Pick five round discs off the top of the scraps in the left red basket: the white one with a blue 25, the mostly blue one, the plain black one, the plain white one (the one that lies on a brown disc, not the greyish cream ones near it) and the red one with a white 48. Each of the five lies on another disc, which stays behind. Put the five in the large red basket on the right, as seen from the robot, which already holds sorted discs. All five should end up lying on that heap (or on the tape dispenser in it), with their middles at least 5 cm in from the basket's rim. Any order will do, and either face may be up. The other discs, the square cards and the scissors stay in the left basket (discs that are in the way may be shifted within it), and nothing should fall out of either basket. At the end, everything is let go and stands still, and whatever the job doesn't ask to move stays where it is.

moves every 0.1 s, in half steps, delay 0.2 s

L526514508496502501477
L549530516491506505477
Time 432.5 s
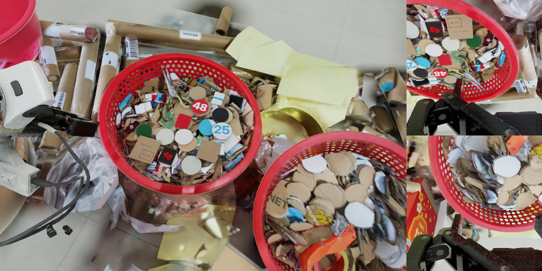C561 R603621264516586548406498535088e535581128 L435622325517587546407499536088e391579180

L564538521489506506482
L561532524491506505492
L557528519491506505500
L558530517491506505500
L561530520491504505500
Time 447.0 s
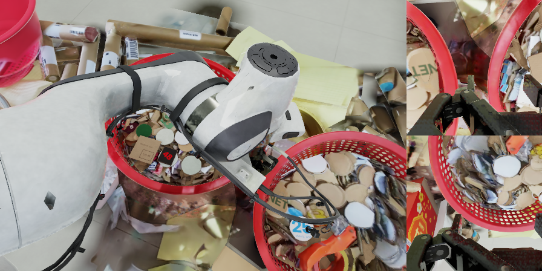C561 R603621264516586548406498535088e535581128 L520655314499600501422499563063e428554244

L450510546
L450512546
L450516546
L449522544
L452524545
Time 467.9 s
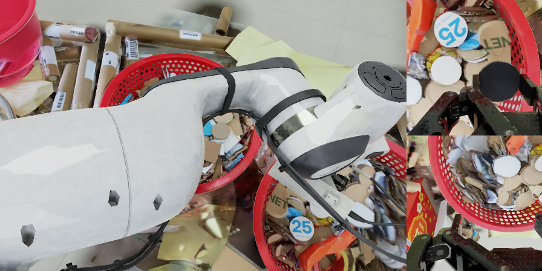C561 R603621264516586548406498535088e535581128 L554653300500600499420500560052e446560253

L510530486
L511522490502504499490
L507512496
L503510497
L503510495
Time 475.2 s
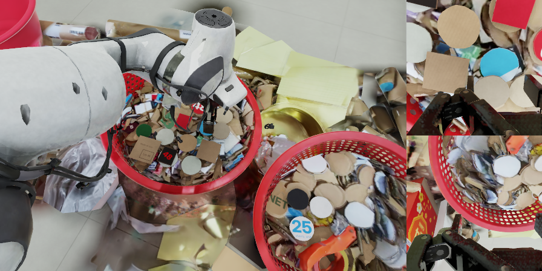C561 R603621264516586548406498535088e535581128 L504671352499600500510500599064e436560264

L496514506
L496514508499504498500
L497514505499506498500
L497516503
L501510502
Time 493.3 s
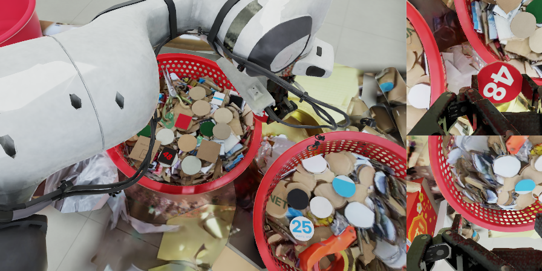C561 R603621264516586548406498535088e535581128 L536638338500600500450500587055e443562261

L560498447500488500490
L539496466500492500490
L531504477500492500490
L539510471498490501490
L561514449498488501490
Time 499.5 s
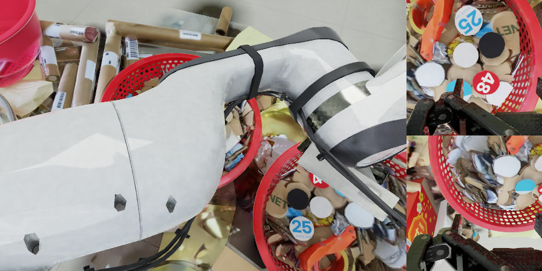C561 R603621264516586548406498535088e535581128 L563639299500600500423500564088e450563254

hold
hold
hold
hold
hold
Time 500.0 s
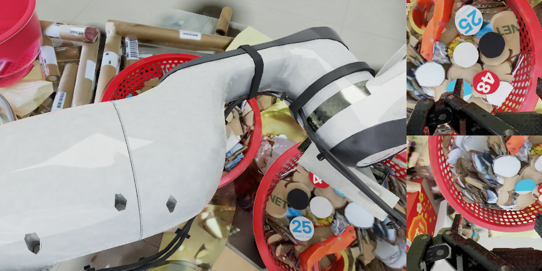C561 R603621264516586548406498535088e535581128 L563639299500600500423500564088e451563254

hold
hold
hold
hold
hold
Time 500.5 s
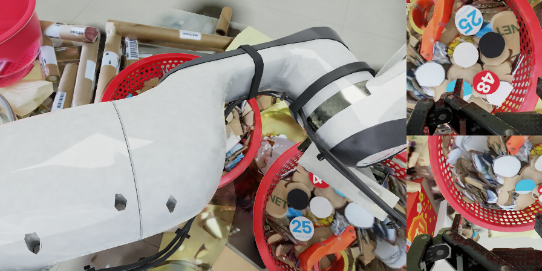C561 R603621264516586548406498535088e535581128 L563639299500600500423500564088e451563254

done
